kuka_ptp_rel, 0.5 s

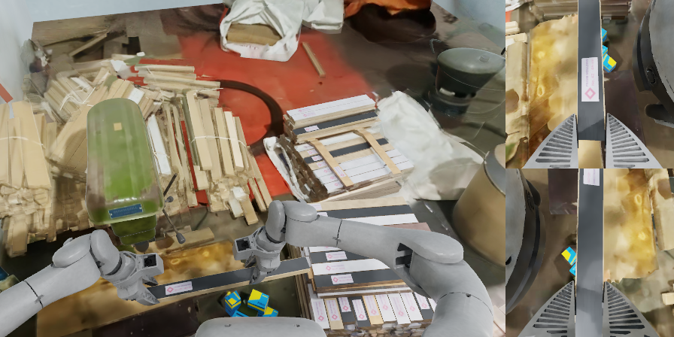R joints 13 -34 -89 -98 4 -46 53, 494 -13 328, 9 23 -97, 96 23 14, 45. L joints 40 72 32 -120 -4 43 -54, 429 267 332, 19 -23 -95, -97 -21 -14, 45. Camera -95 23 1355, 71 -3 -70, -1 -100 3

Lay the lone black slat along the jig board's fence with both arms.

R: PTP_REL {A1 -0.77, A2 4.16, A3 0.44, A4 3.10, A5 0.28, A6 -0.28, A7 -0.85}
R: GRIP(0.0)
L: PTP_REL {A1 4.59, A2 2.13, A3 -4.42, A4 3.76, A5 -1.07, A6 -5.98, A7 0.04}
L: GRIP(0.0)
